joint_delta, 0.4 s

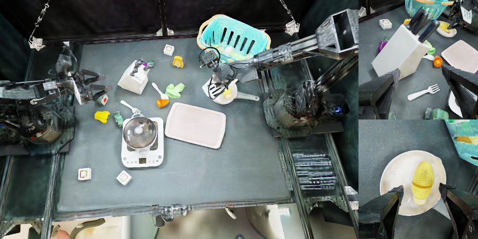R joints -9 0 38 -25 62 70, 117 -220 57, 35 -20 -92, 37 -87 33, 52. L joints 26 -44 81 6 -18 -23, 116 215 144, 36 -87 -34, -83 -47 31, 62. Camera -300 -20 808, 36 -2 -93, -7 -100 -1

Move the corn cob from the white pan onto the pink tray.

R486532541478441526499
